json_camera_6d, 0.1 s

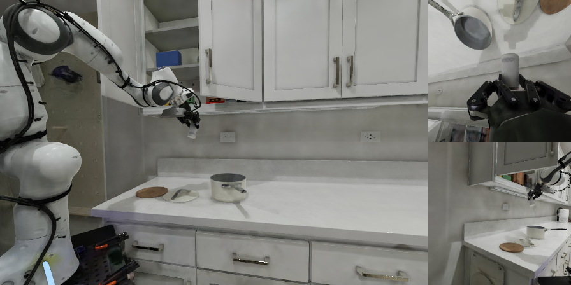R -113 -88 992, 36 69 63, -85 -3 52, 46. Camera 356, -2 -100 -5
{"arm": {"position": [-0.113, -0.088, 0.992], "rotation": [-0.374, 0.724, -0.579, -0.854, -0.026, 0.519], "gripper": 0.046}}

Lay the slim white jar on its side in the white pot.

{"arm": {"position": [-0.101, -0.055, 0.992], "rotation": [-0.399, 0.714, -0.575, -0.835, -0.025, 0.549], "gripper": 0.006}}
